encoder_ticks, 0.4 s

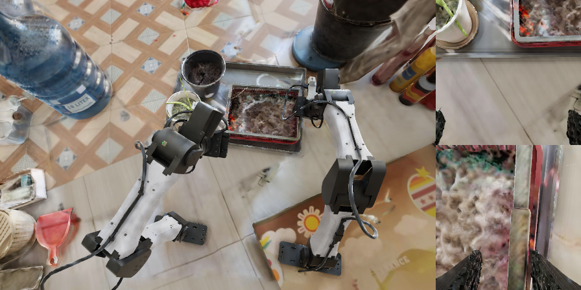R joints 6 125 107 -51 -13 6, 503 -139 97, 33 25 -91, 7 -97 -24, 40. L joints -23 76 88 -77 -10 -21, 274 148 268, 45 0 -89, 0 -100 -1, 92. Camera 51 19 891, 32 14 -94, 19 -98 -9
2117,3471,3269,1469,1906,2119,40,1786,2912,3054,1168,1931,1807,92

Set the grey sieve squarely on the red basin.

2107,3306,3238,1322,1906,2113,64,1786,2912,3054,1168,1931,1807,90
